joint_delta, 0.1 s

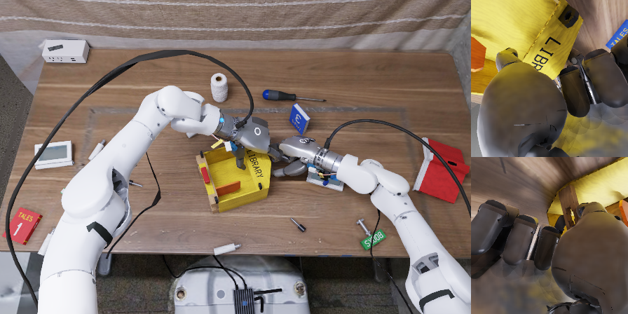R joints -29 -37 -39 -60 -22 42 14, 545 -75 43, -20 67 -71, -96 -28 0, 20, tips -34 -151 231, -31 -177 231, -14 -149 134, 6 -152 126, 27 -156 120. L joints -13 18 76 -46 69 -61 12, 547 -39 88, 3 -2 -100, 29 -96 3, 79, tips -52 124 235, -55 214 234, -9 137 133, 10 139 129, 36 142 125. Camera 108 25 1037, 43 -1 -90, -1 -100 0

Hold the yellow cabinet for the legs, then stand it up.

R500500500501500501500480i500501500 L500500500500500500500502t500500500i500500500
